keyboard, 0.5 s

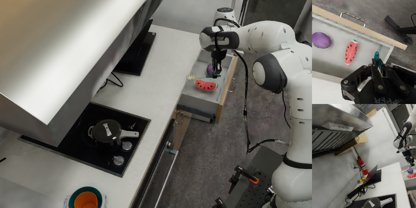R 290 1018 1070, 2 100 -9, 0 -9 -100, 13. Camera 1243, 0 76 65, 100 0 0

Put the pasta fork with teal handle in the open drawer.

> d2 f63 w1 x13
